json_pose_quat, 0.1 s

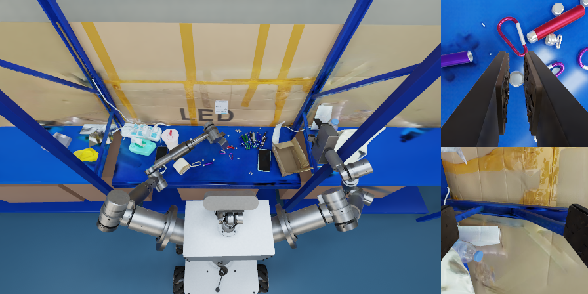R 397 -413 416, 92 2 -38, 38 -2 92, 78. L 525 10 59, 21 -21 -95, -71 -71 0, 10. Camera -196 48 1307, 49 -3 -87, -2 -100 2
{"right": {"position": [0.397, -0.413, 0.416], "rotation": [0.383, 0.591, 0.584, 0.404], "gripper": 0.078}, "left": {"position": [0.525, 0.010, 0.059], "rotation": [0.059, 0.914, -0.378, 0.138], "gripper": 0.010}}

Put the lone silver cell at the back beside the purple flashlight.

{"right": {"position": [0.398, -0.414, 0.418]}, "left": {"position": [0.483, 0.061, 0.050], "rotation": [0.056, 0.914, -0.379, 0.135], "gripper": 0.003}}
